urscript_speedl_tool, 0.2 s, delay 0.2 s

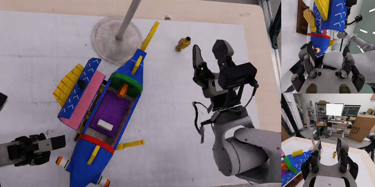R 324 612 308, -31 -9 95, 95 -8 31, 52. L 13 678 87, 93 24 27, 24 -97 3, 89. Camera 852, 26 92 28, 96 -27 0

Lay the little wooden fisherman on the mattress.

speedl(in_tool([-0.080, 0.018, 0.020, -0.25, -0.25, 0.09]), a=5) # right
rq_move(144) # right
speedl(in_tool([0.000, 0.000, 0.000, 0.00, 0.00, 0.00]), a=5) # left
rq_move(65) # left
